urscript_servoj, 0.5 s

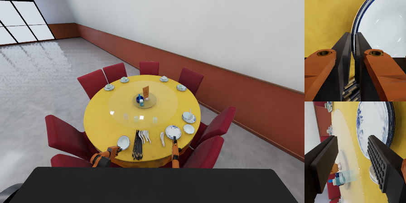R joints 89 -102 -99 -52 48 -29 40, 459 -197 117, 93 -16 -33, -33 5 -94, 35. L joints -68 -94 112 -108 14 59 -95, 386 281 60, 47 -14 -87, 84 -24 49, 4. Torso joints 132. Base. Camera 54 3 958, 73 0 -68, 1 -100 1
servoj([1.5466, -1.7731, -1.7241, -0.9156, 0.8318, -0.5096, 0.7066]) # right
rq_move(133) # right
servoj([-1.1791, -1.6321, 1.9622, -1.8834, 0.2373, 1.0245, -1.6508]) # left
rq_move(241) # left
set_torso([0.132])
set_base([0.000, 0.000, 0.0000])

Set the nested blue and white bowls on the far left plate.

servoj([1.5116, -1.7901, -1.7077, -0.9826, 0.8387, -0.4809, 0.6689]) # right
rq_move(127) # right
servoj([-1.1758, -1.6314, 1.9871, -2.0049, 0.2454, 1.1382, -1.6438]) # left
rq_move(255) # left
set_base([0.000, 0.000, 0.0002])
